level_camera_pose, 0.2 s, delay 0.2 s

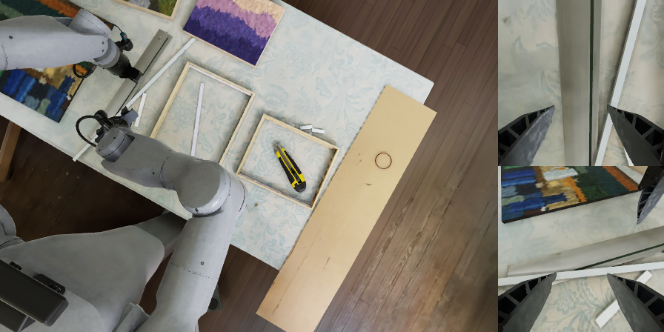R -416 906 201, -40 75 53, 78 -3 63, 59. L -380 925 336, 1 100 -1, 84 -1 -54, 64. Camera 960, 0 100 5, 100 0 0
R396727300460575553578497563059 L405731334501600499584499446064

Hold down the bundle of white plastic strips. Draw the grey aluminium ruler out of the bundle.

R393728302459575553578498563060 L405733334501600499584498446064
